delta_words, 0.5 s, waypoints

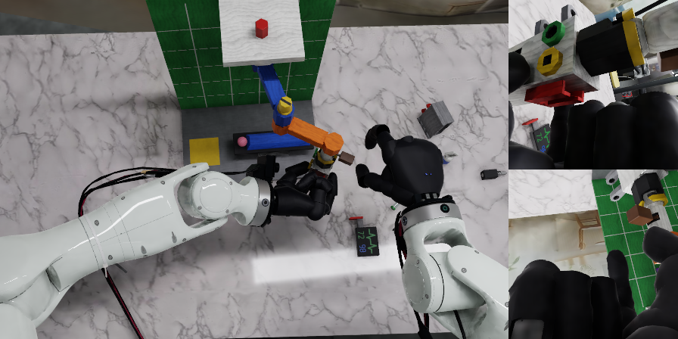R 180 819 271, -69 64 32, -39 5 -92, 25, tips -15 -139 196, -4 -167 190, -30 -137 94, -13 -136 82, 2 -128 80. L 122 951 286, 32 45 83, 93 1 -37, 33, tips -35 144 188, -25 178 183, -29 139 86, -18 136 76, 1 130 70. Camera 1124, 0 96 29, 100 0 0

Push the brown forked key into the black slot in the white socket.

R right 0 tipaway 0 open 4t500500500i500500500 L left 24 down 4 near 17 tipaway 0 close 33t500500500i500500500
